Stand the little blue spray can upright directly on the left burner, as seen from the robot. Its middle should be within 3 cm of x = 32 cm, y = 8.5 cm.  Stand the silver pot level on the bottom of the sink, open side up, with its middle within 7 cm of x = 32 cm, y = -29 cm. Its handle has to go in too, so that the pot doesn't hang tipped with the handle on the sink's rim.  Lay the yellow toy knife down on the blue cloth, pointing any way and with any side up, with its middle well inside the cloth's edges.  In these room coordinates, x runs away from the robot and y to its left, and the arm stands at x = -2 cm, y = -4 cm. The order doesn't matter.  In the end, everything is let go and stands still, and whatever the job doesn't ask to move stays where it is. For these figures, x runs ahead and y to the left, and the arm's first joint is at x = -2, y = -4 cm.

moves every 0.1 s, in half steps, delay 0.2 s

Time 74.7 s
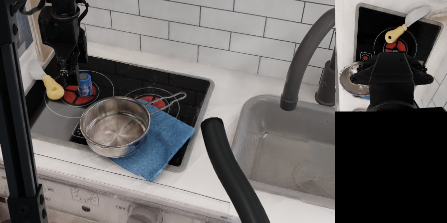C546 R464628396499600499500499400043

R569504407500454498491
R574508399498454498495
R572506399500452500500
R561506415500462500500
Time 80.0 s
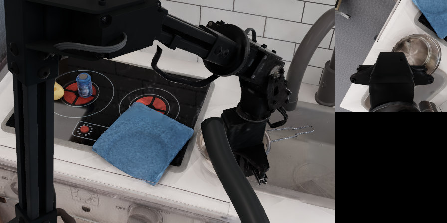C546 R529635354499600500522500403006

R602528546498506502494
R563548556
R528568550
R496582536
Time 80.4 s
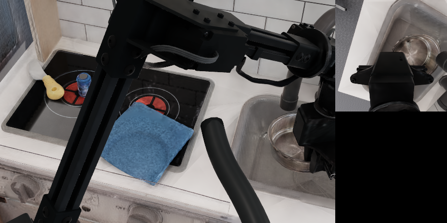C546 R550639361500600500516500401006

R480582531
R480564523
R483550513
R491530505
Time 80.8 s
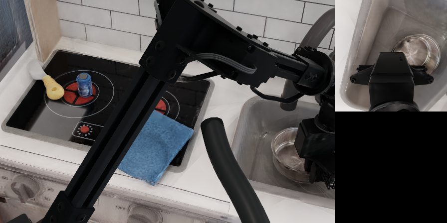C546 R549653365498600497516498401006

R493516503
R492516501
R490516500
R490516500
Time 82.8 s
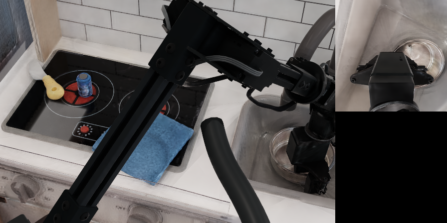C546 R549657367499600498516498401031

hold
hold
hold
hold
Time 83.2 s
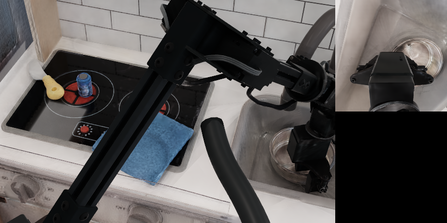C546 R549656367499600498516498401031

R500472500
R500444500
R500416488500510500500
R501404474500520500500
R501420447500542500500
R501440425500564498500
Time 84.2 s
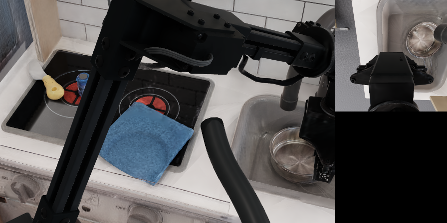C546 R545632353499600498465498406031

R390492560502512500515
R389494564502510500515
R392494562500510500508
R392494562500512500500
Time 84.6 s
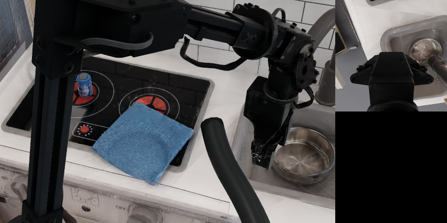C546 R525630361498600499448498414044

R392494562502510500500
R390494560502510500500
R390494558500512500500
R388496558500510500500
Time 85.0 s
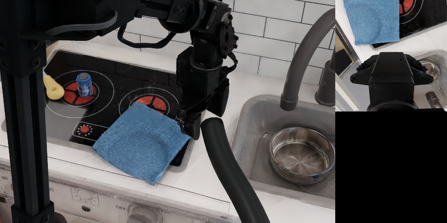C546 R505629373499600499437498422045

R388496560502510500500
R388496560500510500500
R387494564502510500500
R390496562502510500500
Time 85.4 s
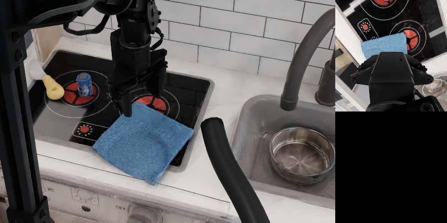C546 R484628383500600499427499432045

R386498557498512502500
R388498558498512500500
R407500547498508500500
R420500537498504500500
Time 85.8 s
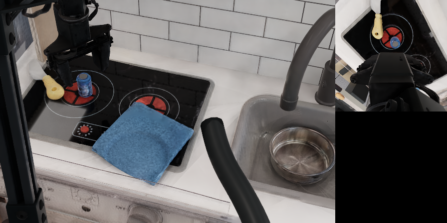C546 R465627393499600501419500441045

R458502521
R484502507
hold
hold
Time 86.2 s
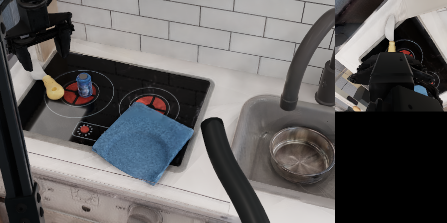C546 R453627399498600500417499445045

hold
R500520502
R500542502
R498560500
R498566500
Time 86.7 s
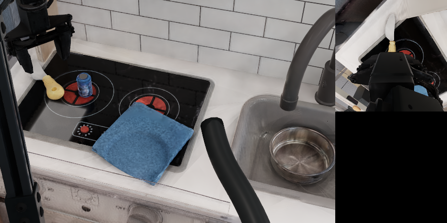C546 R453630400499600500417499445045

R499554496
R497540493
R497520495500498502461
R497510495500498502461
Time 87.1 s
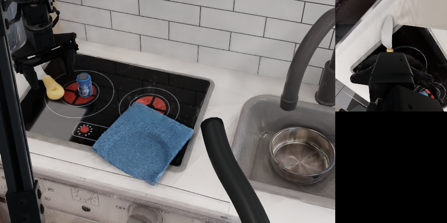C546 R453639401499600501417500445045

R497506495498500500475
R496504497500500500487
R498504498500498500487
R498504498500498500487
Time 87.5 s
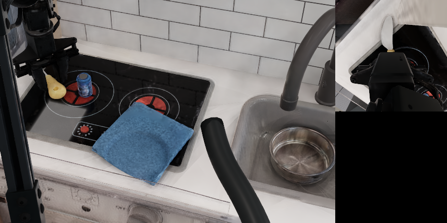C546 R453640401499600501417500445020

R498488498
R498470498
R498448498
R498430500
R499432504
R499444504
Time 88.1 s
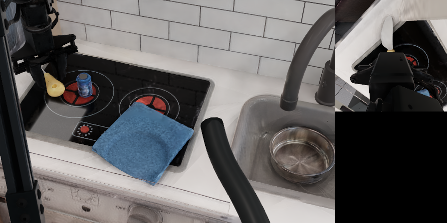C546 R453635398499600497417498445020

R499464506
R499482506
R499492504
R499492504
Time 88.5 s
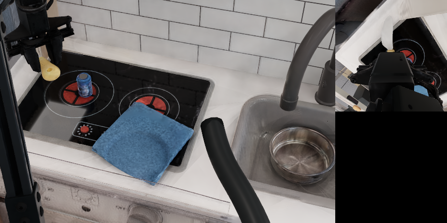C546 R453629399499600498417498444020

R502492502
R502492502
R500494502
R502494502
R502496502
hold
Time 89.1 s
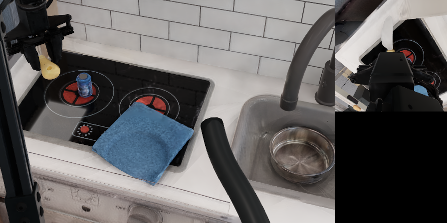C546 R453628399499600498417498444020

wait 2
R521500485
R542502469
R567498453
R588504438
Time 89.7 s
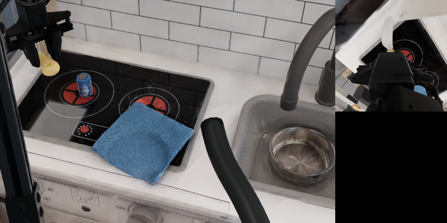C546 R453626397499600500419499442020

R601504432500506502490
R599504432500506502490
R597504432500508500490
R595504431500508500490
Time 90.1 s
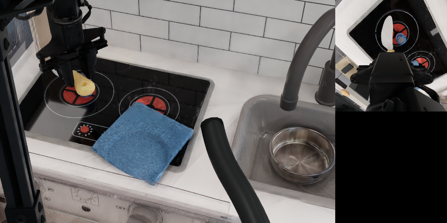C546 R471626385500600499420499441020

R591510435502506500490
R586518438502508502490
R554544457500508502490
R524564478500508502490
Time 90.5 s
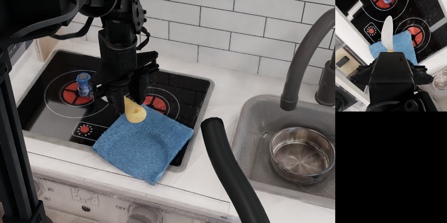C546 R489628373500600499420500440020

R506562487
R500554488495502503490
R497532491
R497516493
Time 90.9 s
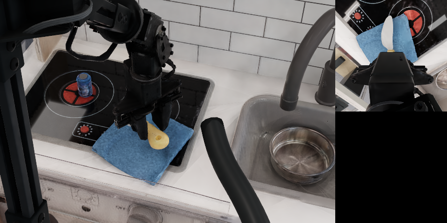C546 R492636371501600502418502442020

R499508494
R499508494
R499508496
R499508494
R499506496
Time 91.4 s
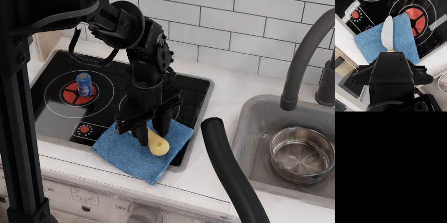C546 R492638371500600501418501442020

hold
hold
hold
R500500498500500500519
R500500498500500500519
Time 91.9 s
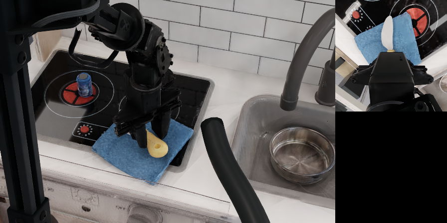C546 R492638371500600501418500442020

R502500498500500500514
hold
hold
hold
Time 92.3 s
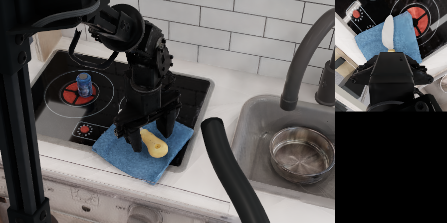C546 R492639370500600501418500443037

hold
R500482500
R500462502
R500440500
R502418502
R505426507
R507436509
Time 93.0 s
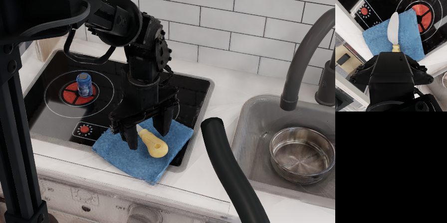C546 R490631368497600497418496442037

R505462505
R505482505
R504492503
R504492503
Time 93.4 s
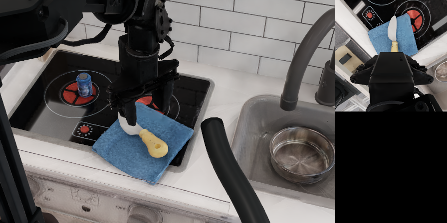C546 R491624369497600499418497442037

R504492501
R504492501
R502494502
R502496500
hold
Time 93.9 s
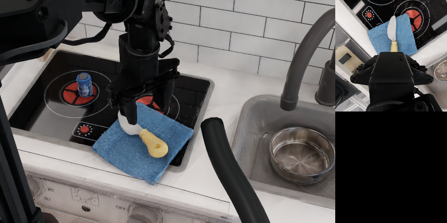C546 R491623369498600499418498443037

hold
hold
hold
hold
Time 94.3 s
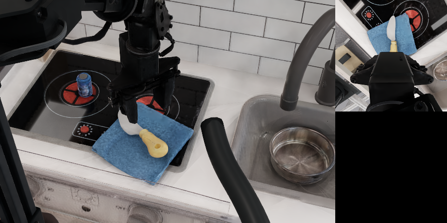C546 R491623369498600499418498442037

hold
hold
hold
hold
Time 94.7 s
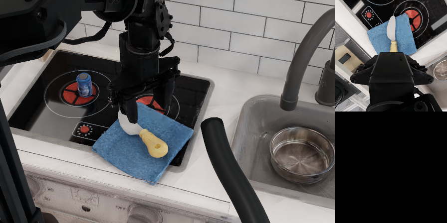C546 R491623369498600499418498442037

hold
hold
hold
hold
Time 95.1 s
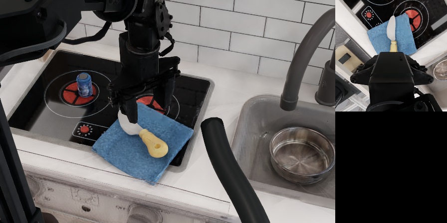C546 R491623369498600499418498442037

done
